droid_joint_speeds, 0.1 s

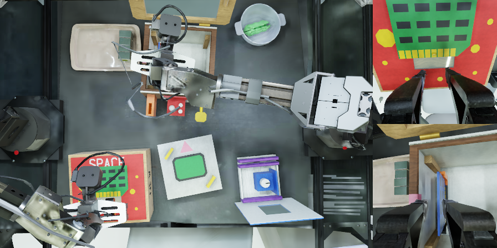R joints -12 32 -24 -25 67 94, 190 69 142, 43 17 -89, -8 -97 -23, 17. L joints -37 -3 21 -1 71 -131, -202 208 153, 0 0 -100, 5 -100 0, 25. Camera -10 6 886, 3 -2 -100, -1 -100 2

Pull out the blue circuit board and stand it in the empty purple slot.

[0.00, 0.04, 0.05, -0.02, -0.09, 0.05, 0.75, 0.00, 0.00, 0.00, 0.00, 0.00, 0.00, 0.60]
